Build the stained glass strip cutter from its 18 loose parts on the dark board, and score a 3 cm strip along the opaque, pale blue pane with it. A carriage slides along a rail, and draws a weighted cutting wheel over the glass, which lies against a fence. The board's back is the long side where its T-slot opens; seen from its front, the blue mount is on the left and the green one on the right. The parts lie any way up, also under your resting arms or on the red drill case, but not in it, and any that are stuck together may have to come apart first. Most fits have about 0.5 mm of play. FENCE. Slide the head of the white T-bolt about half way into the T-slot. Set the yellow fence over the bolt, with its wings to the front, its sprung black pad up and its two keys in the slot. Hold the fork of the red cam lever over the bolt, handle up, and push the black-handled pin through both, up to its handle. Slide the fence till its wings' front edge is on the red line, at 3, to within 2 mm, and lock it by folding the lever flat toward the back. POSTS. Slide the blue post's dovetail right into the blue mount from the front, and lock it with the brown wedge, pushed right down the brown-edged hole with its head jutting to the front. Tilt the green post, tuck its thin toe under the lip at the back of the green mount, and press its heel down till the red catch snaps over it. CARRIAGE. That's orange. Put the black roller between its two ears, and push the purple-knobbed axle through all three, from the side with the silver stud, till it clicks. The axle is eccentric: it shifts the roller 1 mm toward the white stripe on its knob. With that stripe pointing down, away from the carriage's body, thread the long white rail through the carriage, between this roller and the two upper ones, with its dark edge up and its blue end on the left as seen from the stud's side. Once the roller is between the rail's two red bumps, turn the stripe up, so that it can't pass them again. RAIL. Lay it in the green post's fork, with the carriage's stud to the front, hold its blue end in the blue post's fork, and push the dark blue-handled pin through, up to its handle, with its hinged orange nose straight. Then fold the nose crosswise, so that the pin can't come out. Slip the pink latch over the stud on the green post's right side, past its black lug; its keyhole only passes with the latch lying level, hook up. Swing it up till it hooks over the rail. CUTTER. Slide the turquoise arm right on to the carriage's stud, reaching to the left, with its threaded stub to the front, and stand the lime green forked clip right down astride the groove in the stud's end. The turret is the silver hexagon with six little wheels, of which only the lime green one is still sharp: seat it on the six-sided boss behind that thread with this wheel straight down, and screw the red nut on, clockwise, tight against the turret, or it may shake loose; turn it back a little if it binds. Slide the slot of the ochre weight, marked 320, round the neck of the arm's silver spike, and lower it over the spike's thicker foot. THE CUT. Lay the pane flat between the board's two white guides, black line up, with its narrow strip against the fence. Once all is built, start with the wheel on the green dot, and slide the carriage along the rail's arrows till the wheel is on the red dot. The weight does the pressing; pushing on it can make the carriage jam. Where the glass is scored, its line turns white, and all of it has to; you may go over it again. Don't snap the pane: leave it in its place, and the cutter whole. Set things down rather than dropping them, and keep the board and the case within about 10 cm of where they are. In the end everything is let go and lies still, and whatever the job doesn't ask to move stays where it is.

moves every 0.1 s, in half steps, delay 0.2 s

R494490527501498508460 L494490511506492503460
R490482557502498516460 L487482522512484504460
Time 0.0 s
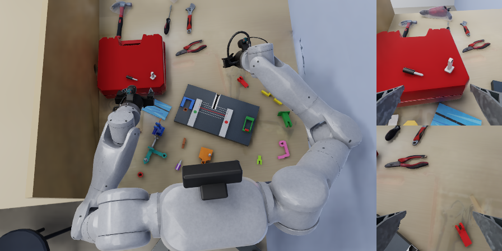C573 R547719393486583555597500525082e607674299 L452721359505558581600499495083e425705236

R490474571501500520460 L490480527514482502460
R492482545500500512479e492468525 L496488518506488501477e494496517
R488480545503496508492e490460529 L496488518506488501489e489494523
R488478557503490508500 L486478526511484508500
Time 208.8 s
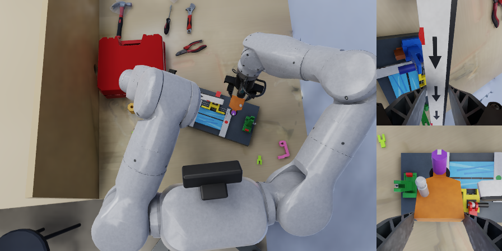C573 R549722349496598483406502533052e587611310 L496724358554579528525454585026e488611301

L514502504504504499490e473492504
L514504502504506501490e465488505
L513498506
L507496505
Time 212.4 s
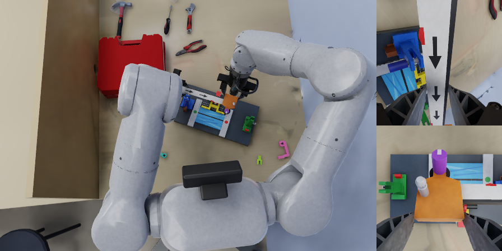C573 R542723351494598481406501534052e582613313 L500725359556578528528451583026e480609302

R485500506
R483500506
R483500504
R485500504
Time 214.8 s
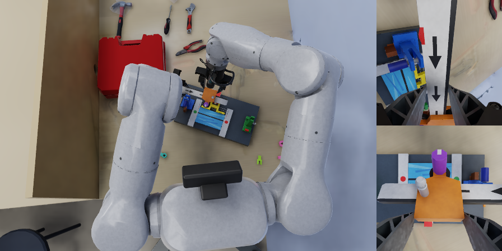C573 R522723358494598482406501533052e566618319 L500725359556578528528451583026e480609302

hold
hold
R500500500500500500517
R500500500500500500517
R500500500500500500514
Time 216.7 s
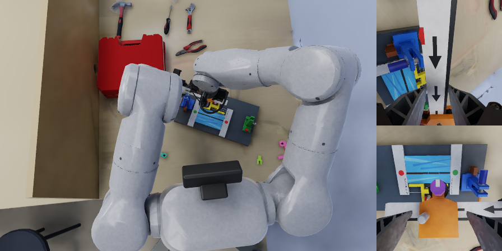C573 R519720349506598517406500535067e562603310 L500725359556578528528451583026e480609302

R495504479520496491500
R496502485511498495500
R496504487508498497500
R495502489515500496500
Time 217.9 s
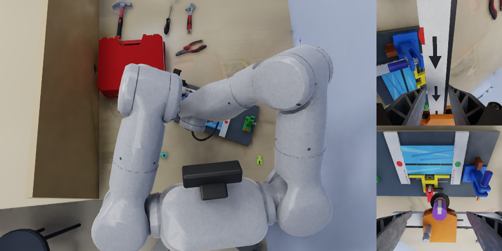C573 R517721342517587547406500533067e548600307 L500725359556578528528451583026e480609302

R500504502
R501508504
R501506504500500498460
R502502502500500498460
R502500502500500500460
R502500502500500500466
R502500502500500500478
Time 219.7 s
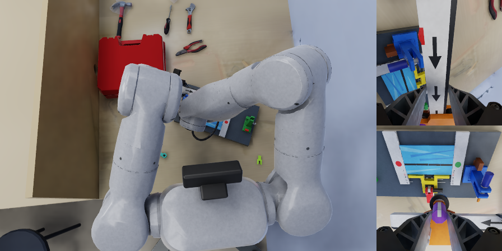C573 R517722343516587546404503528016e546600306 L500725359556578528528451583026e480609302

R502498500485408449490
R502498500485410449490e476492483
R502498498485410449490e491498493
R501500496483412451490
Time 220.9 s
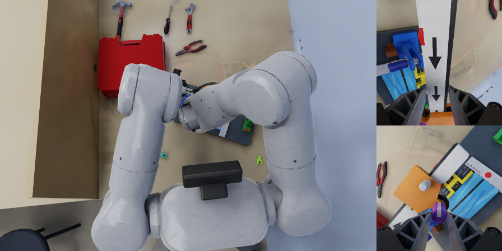C573 R517722344516587547548534420016e536596298 L500725359556578528528451583026e480609302

R502498498483410449490
R504498499492448469490e478496481
R504500499499488490490e502500502
R499502496
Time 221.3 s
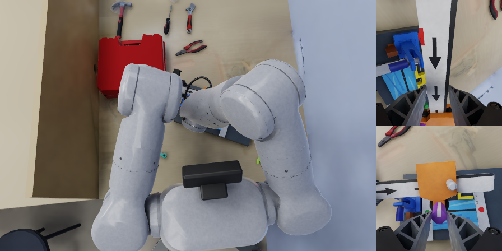C573 R517722344516587546593502463016e530594293 L500725359556578528528451583026e480609302

R499502496
R499500496
R497500495
R499502496
hold
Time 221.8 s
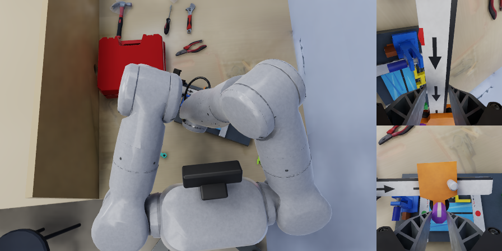C573 R517722344517587547594500465016e530594293 L500725359556578528528451583026e480609302

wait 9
R498500500500498500514
R498500500500498500514
R497484493500500500512e535492513 Le463490503
R494468485e545482508 Le451488503
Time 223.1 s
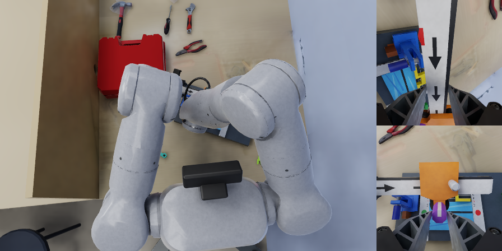C573 R517722343517587547594500466023e531594293 L500725359556578528528451583026e480609302

R489462480 L506494503
R490460482
R495454495495514505494 L500498498508500499490e455490502
R497450508488526510494e555480500 L501496494515500496490e445490502
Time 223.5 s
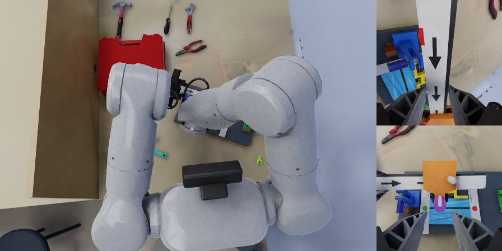C573 R516716340517587546594500466029e537591294 L501725359556578528527451583026e475608303

R493448521486532512500e556486506 L509492491516500490490
R493452519484534514500 L509494491515500492490
R493462519486532512500 L507498491515500494490
R497470520486532510500 L508498489515502494490
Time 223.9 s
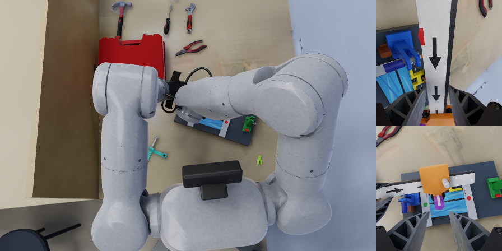C573 R516708340520592534586500449024e544588293 L501724359559573535526442577026e470607303

R499480518486532510500 L506498489515502494490e471504504
R499484520486534512500 L505498491515500494490e469504506
R499488518484534512500 L509496491515500492490
R499490518484532510500 L512496490515502494490
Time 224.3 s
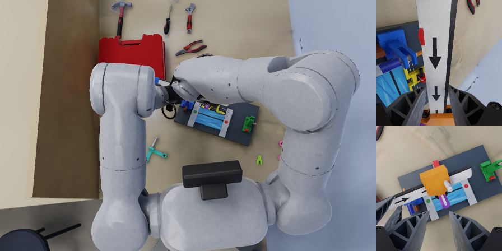C573 R515702342519597517570499429024e550589296 L501723357562565544523431569026e468608304

R502494516484532510500 L510496489515502494490
R502496516484534510500 L509494491517502494490
R502496516484534510500 L507496491517500494490
R501498518484532510500 L510496489517500492490
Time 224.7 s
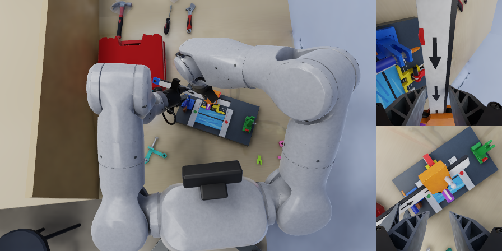C573 R514701344515599503555495417024e552592300 L503722356564558550521424562026e466609305

R501500518484534510500 L510496487515502492490
R502502516484534510500 L510496489515502494490
R502504516484532510500 L507496491517502494490
R504504517482532510500 L509496491517502492490
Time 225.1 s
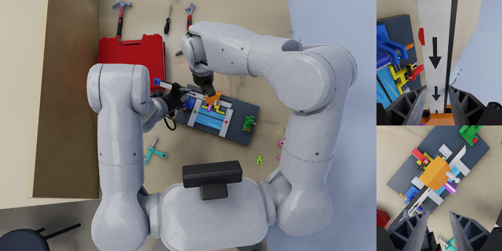C573 R513701346507599489535487407024e555596305 L504721355567549556517416552026e465613307

R504506517482534510500 L505498493509500495490
R504508517485534508500 L505500495
R502510514485534508500 L504496499
R502512514484534510500 L506496501
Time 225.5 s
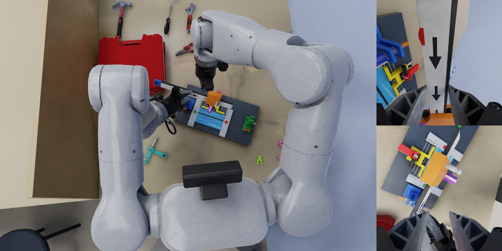C573 R513702348496597476514477404024e558601309 L504721353568542560515412546026e464616308

R504520517482532510500 L506496501
R506524517482532510500 L506494501
R504532515485532508500 L504496501
R504534513487528508500
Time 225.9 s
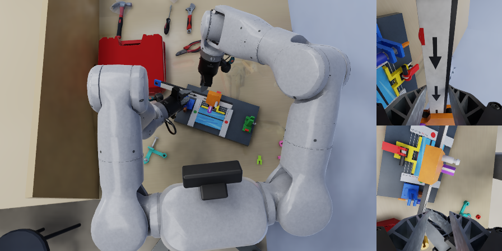C573 R512704350483593467494466406024e561608314 L504721353568542560515412545026e463616308

R505532511489522507500
R507526509492516503500e505520511
R507522507494512501500e501514506
R505518507496510501500
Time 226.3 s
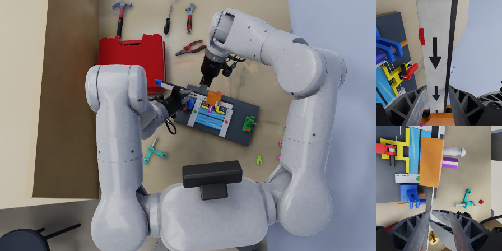C573 R512710352472588463480457412024e564614317 L505720353568542560514412545026e463616308

R503516507498510502500
R505514507498510502500
R505514505496510501500
R505514507495508503500
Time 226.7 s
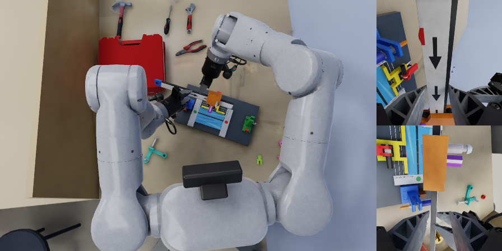C573 R512713353468587462475454415024e564617318 L505720353568542560514412545026e463616308

R505510507498506502500
R503504505
R503500505
R504500503
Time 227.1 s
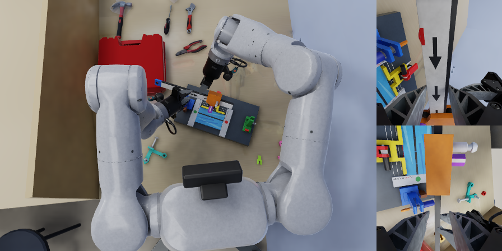C573 R512716353465585462472451417024e565619319 L505720353568542560514412545026e462616308

R504500503
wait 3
R498510498
R495516493
R491520489502500498500
R491512493
R493506493
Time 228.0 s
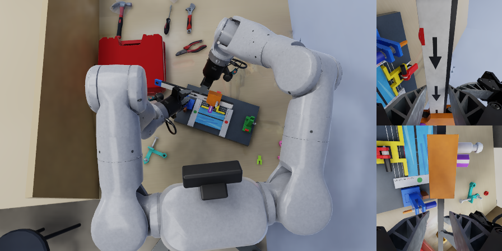C573 R512718353465586463470452417024e566620319 L505720353568542560514412545026e462616308

R493508495
R491512493
R491512491
R489512490502498500500
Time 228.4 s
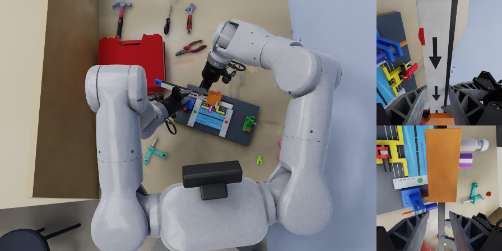C573 R511720353465587464470453417024e566620320 L505720353568542560514412545026e462616308

R491508493
R493502495500498500476
R494500497500498500476
R496500497500498500489
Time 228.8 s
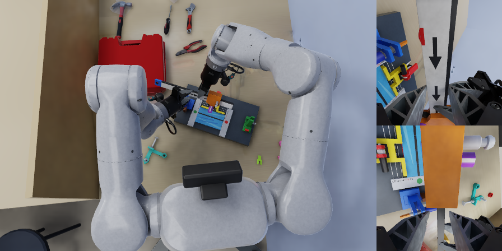C573 R510722352466587464470454416018e565621320 L505720353568542560514412545026e462616308

R498502500500500500493
R498502500500500500493
R498502500500500500493
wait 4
L502500498500500500516
L502500498500500500516
L490492488500502500514
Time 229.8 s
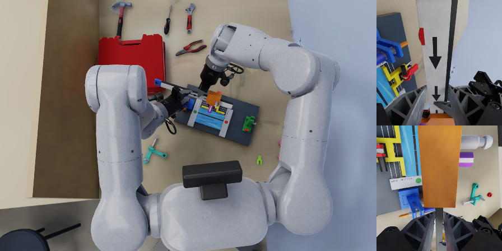C573 R510722351466587464470454417008e565621320 L504720353568542560515412545027e462616308

R498496500 L471488478
R498496500 L452480469
R498496500 L445476460
R498496500 L461486476
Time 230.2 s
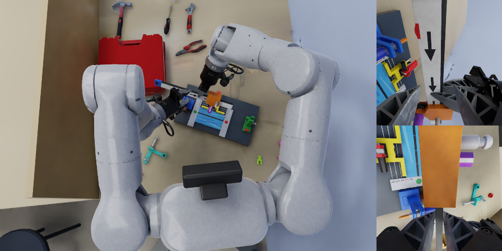C573 R510722351466587464470454416008e565621320 L502718350570541559514411544041e461614307

R519502495508500497493 L480506497490484497488
R540508489517500494493 L493518503484474488488
R550506487519500495493 L501524496478472483493e469514504
R552506487519500495493 L499524496476472484500e469512502
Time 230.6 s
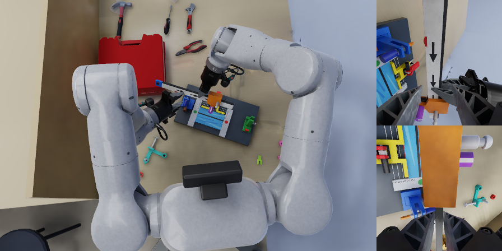C573 R513723350468590470470460414008e568618318 L497716347565541563506414550031e457612306

R553508485519500493493 L498522500476472484500
R555508485519502493493 L498522498478472483500
R553508485519502493493 L498524498478472483500
R553508485519502493493 L499524496476472484500
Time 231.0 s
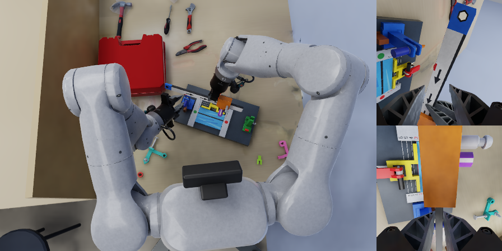C573 R522725348472594481469472409008e575612314 L496719348558544569487422561030e453614306

R553508485519500495493 L500522498478472485500
R553510485519500495493 L501522496478474483500
R551514485519502493493 L501524496476474483500
R549518483517502492493 L498524498476472484500
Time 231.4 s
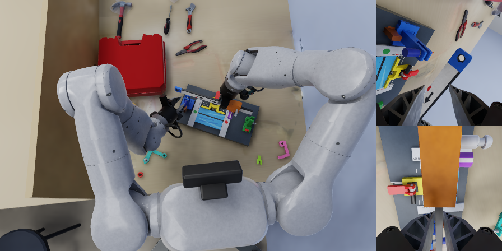C573 R533727346477597497467490406008e583607309 L496724348548549573462437567030e449617307

R534532487511500495493 L501522496478472485500
R521544491506500499493 L501522496478474483500
R511534493 L503514496485484490500
R507516493 L500514498485482490500
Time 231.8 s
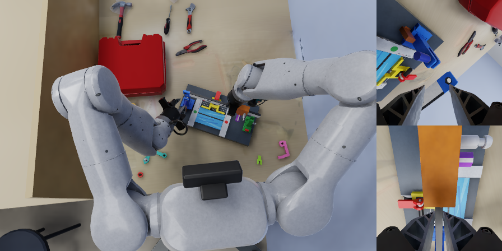C573 R539731344480598506467499406008e587607307 L496727348540554574444451567030e445619307

R504504499 L498520498482476487500
R504502501 L498522498478474483500
R504502501 L500522498478472483500
R502502498 L500522500478472483500
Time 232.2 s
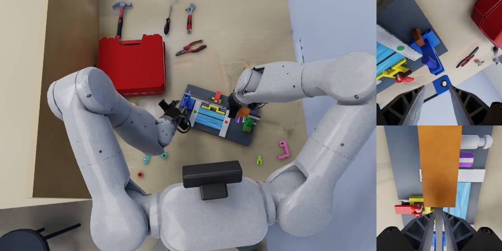C573 R540734344480598507467500406008e587608308 L496730348534560573430464562030e441621307

L502524498476474483500
L498522500480474485500
L500518500482478487500
L501516496485482490500
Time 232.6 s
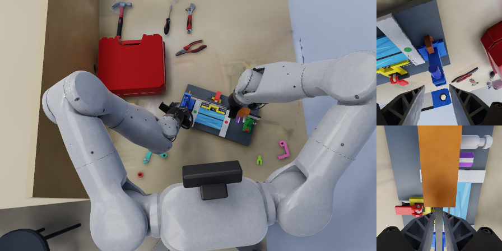C573 R540734344480598507467500406008e587609308 L495734349527567569415482550030e436625306

L500514498485482490500
L499518496484480488500
L500514500486482488500
L500510498491492495500e500504500
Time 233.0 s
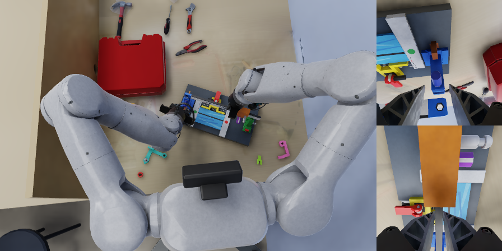C573 R540734343480598507467500406008e587609308 L495737349523573565407496537030e433628306

L500506498e506498503
L498504498
L497506495
L497506495
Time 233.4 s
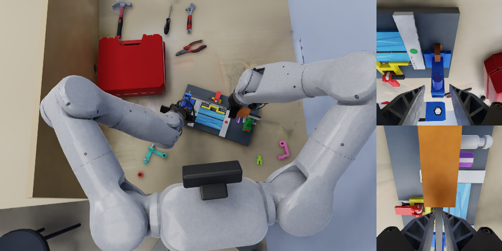C573 R540734343480598507467500406008e587609308 L496737349522574563406500533030e432629305

L499504496
L498502498
L500502498
hold
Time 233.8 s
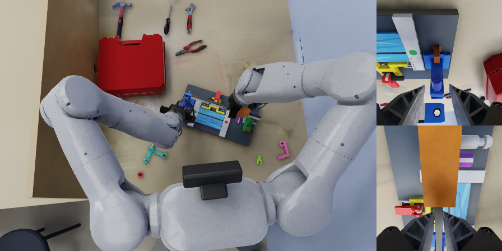C573 R540734343480598507467500406008e587609308 L495738349522574563406500533030e432630305

hold
L503510507
L504516513
L506518515
L505510509
L505508507
L507508507
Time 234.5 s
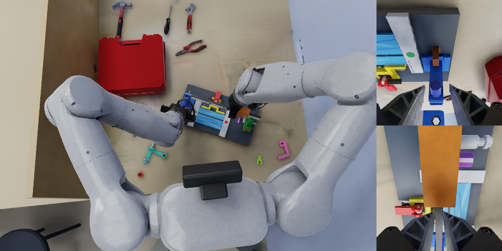C573 R540734343480598507467500406008e587609308 L496741351522575563406499533030e434631306

L507508509
L507510509
L507510509
L505506507
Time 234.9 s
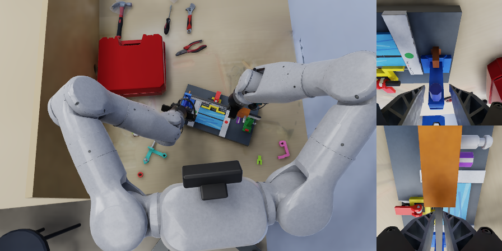C573 R540734343480598507467500406008e587609308 L496743352522575563406499533030e435633307

L504502503500498498469
L504500501500498498469
L504500501500500500483
L502498502500500500486
